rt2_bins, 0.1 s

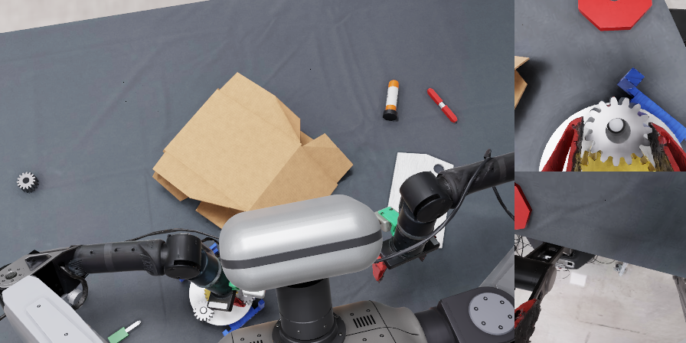R 154 -245 155, -29 5 -96, 21 -97 -11, 98. L 191 61 67, -21 -43 -88, -90 43 1, 42. Camera -26 80 1287, 36 -8 -93, -22 -98 0

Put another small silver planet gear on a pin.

0 128 128 128 128 128 128 0 128 128 127 128 128 128 255
